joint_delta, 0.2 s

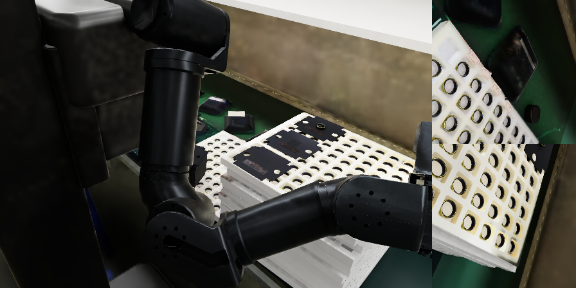R joints 25 -19 -61 -115 3 30 89, 257 -532 262, 71 41 -57, 49 -87 -2, 107. L joints -19 68 -75 -109 48 -3 9, 348 171 79, 60 -57 -56, -69 -72 0, 0. Camera -327 -683 707, 56 63 -54, 75 -66 0

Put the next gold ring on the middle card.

L504503499509501493497500
